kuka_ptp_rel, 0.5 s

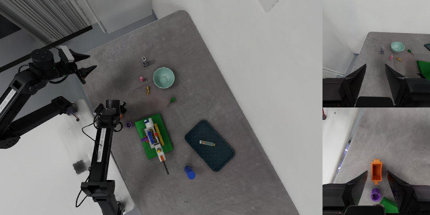R joints 60 134 116 -61 -13 -52, 218 150 45, -10 23 -97, 91 40 0, 52. L joints 25 45 51 -40 17 11, 266 376 249, 81 11 -57, 11 -99 -4, 50. Camera 413 -17 936, 5 10 -99, 88 -47 0

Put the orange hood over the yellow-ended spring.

R: PTP_REL {A1 0.08, A2 0.55, A3 -1.32, A4 1.92, A5 -0.41, A6 0.45}
R: GRIP(52.4)
L: GRIP(49.9)
